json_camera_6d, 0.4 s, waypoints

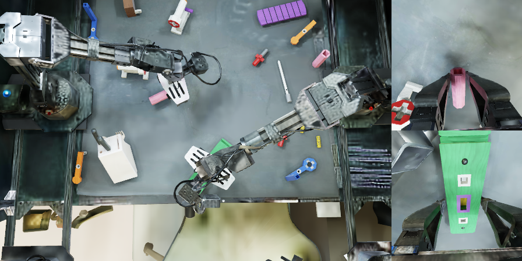R 47 112 1016, 4 13 99, -78 -62 11, 62. L -78 -126 1041, 1 20 98, 45 87 -18, 24. Camera 1039, -1 -18 -98
{"right": {"position": [0.047, 0.112, 1.016], "rotation": [-0.627, 0.775, -0.081, -0.778, -0.618, 0.112], "gripper": 0.062}, "left": {"position": [-0.078, -0.126, 1.041], "rotation": [0.892, -0.444, 0.081, 0.451, 0.874, -0.178], "gripper": 0.024}}

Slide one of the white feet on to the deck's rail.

{"right": {"position": [0.046, 0.112, 1.016], "rotation": [-0.627, 0.775, -0.083, -0.778, -0.618, 0.111], "gripper": 0.063}, "left": {"position": [-0.083, -0.112, 1.047], "rotation": [0.864, -0.498, 0.082, 0.504, 0.847, -0.167], "gripper": 0.000}}
